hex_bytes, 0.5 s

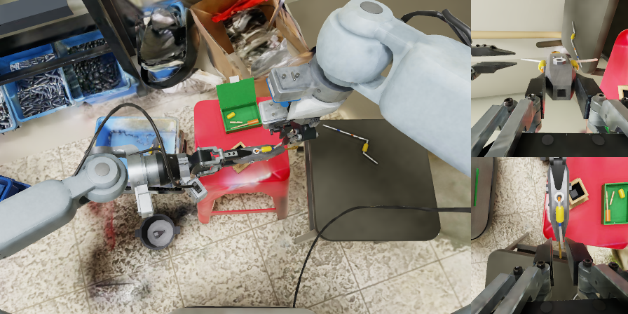R 88 660 251, -19 98 -6, -23 1 97, 15. L 11 718 236, 95 21 22, -21 98 -5, 29. Camera 1285, -1 95 31, 100 1 0

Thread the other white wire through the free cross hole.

7EE8007517FE804800D76800800800800800800FFF
